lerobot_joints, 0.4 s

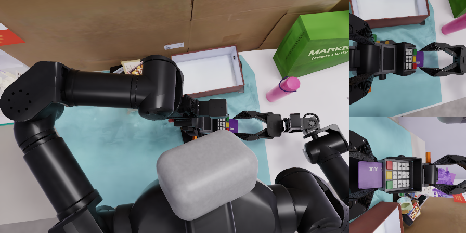R joints 39 -49 -8 -107 -29 -21 67, 229 -197 154, 15 94 -29, 99 -16 0, 53. L joints -102 26 -91 -126 103 68 5, 252 -50 255, -7 -35 -94, -99 16 1, 54. Camera 139 44 1116, 16 -2 -99, -12 -99 0
{"right_j1.pos": 39.2, "right_j2.pos": -49.2, "right_j3.pos": -7.7, "right_j4.pos": -106.8, "right_j5.pos": -28.7, "right_j6.pos": -21.4, "right_j7.pos": 66.6, "right_grip.pos": 57, "left_j1.pos": -102.3, "left_j2.pos": 26.0, "left_j3.pos": -91.1, "left_j4.pos": -126.1, "left_j5.pos": 102.8, "left_j6.pos": 68.0, "left_j7.pos": 5.4, "left_grip.pos": 58}

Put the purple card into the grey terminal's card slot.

{"right_j1.pos": 39.4, "right_j2.pos": -49.3, "right_j3.pos": -7.7, "right_j4.pos": -108.0, "right_j5.pos": -28.5, "right_j6.pos": -20.7, "right_j7.pos": 65.9, "right_grip.pos": 13, "left_j1.pos": -102.3, "left_j2.pos": 26.0, "left_j3.pos": -91.1, "left_j4.pos": -126.1, "left_j5.pos": 102.8, "left_j6.pos": 68.0, "left_j7.pos": 5.4, "left_grip.pos": 14}
